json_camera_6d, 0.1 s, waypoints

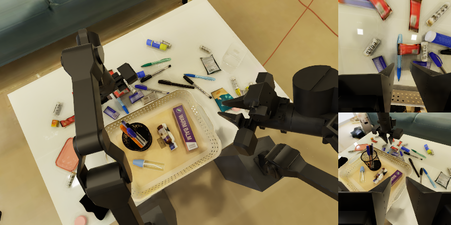R 138 -9 447, -72 -13 68, 44 -85 30, 26. L -188 -62 618, -3 21 98, 80 -59 15, 27. Camera 651, 0 -26 -97
{"right": {"position": [0.138, -0.009, 0.447], "rotation": [-0.534, -0.511, -0.673, 0.435, -0.849, 0.299], "gripper": 0.026}, "left": {"position": [-0.188, -0.062, 0.618], "rotation": [-0.604, -0.782, 0.150, 0.796, -0.587, 0.147], "gripper": 0.027}}

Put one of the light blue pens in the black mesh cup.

{"right": {"position": [0.137, -0.009, 0.446], "rotation": [-0.535, -0.509, -0.674, 0.436, -0.850, 0.297], "gripper": 0.027}, "left": {"position": [-0.188, -0.062, 0.619], "rotation": [-0.602, -0.785, 0.146, 0.798, -0.585, 0.145], "gripper": 0.027}}
